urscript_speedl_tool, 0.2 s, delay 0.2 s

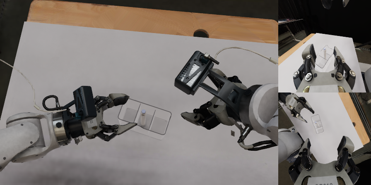R 118 644 195, -48 80 36, 59 -1 81, 92. L -20 745 193, 97 0 25, 25 0 -97, 59. Camera 921, 0 95 31, 100 0 0

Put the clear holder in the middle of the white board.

speedl(in_tool([0.000, 0.000, 0.000, 0.00, 0.00, 0.00]), a=5) # right
rq_move(70) # right
speedl(in_tool([0.029, -0.001, -0.020, 0.00, -0.04, -0.02]), a=5) # left
rq_move(113) # left
